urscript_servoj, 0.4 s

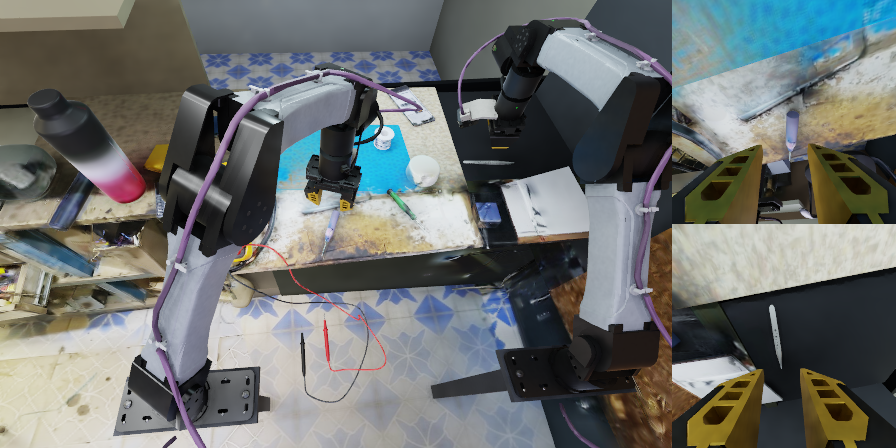R joints 1 142 131 -75 9 -79, 497 -331 65, 7 -16 -98, 98 -17 9, 32. L joints -35 132 111 -77 2 -17, 335 69 58, -13 6 -99, -32 -95 -1, 41. Camera -28 101 584, 51 -6 -86, -7 -100 3
servoj([0.0094, 2.4866, 2.2950, -1.3110, 0.1594, -1.3842]) # right
rq_move(167) # right
servoj([-0.6166, 2.3043, 1.9397, -1.3456, 0.0296, -0.2888]) # left
rq_move(143) # left

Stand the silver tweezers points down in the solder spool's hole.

servoj([0.0251, 2.5750, 2.3873, -1.4065, 0.1897, -1.4434]) # right
rq_move(169) # right
servoj([-0.6199, 2.3277, 1.9640, -1.4151, 0.0512, -0.2885]) # left
rq_move(145) # left
